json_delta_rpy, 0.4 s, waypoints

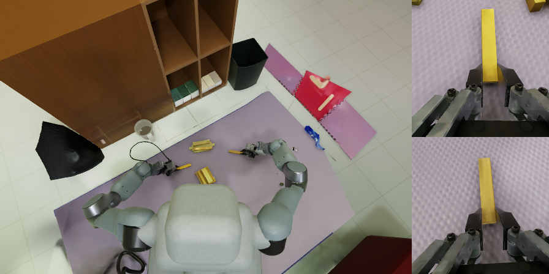R 476 -232 17, 11 63 -77, 99 -16 0, 17. L 359 191 15, 22 -61 -77, -94 -34 0, 17. Camera 30 -10 1505, 35 1 -94, 2 -100 -1

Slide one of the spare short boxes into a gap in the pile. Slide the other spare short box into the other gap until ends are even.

{"right": {"position": {"x": -1.2, "y": 1.7, "z": 16.1}, "rotation": {"roll": 0.1, "pitch": 0.0, "yaw": 0.0}, "grip": 0.14}, "left": {"position": {"x": 0.0, "y": 0.3, "z": 15.8}, "rotation": {"roll": 0.0, "pitch": 0.0, "yaw": -0.1}, "grip": 0.13}}
